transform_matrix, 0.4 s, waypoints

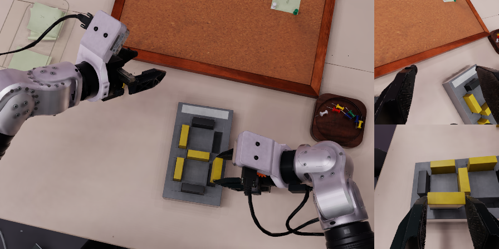R 269 -64 77, -14 81 -56, 99 8 -13, 35. L 390 86 141, 58 -55 -60, -43 -83 35, 61. Camera 143 -37 844, 23 5 -97, 23 -97 0
right matrix: 0.062 0.988 -0.141 0.269 0.576 0.079 0.813 -0.064 0.815 -0.132 -0.564 0.077; gripper: 0.035
left matrix: 0.693 -0.429 0.580 0.390 -0.056 -0.834 -0.549 0.086 0.719 0.348 -0.602 0.141; gripper: 0.061

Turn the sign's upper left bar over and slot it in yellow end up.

right matrix: 0.057 0.990 -0.132 0.270 0.586 0.073 0.807 -0.064 0.808 -0.124 -0.576 0.069; gripper: 0.026
left matrix: 0.692 -0.428 0.581 0.390 -0.056 -0.835 -0.548 0.086 0.720 0.347 -0.602 0.142
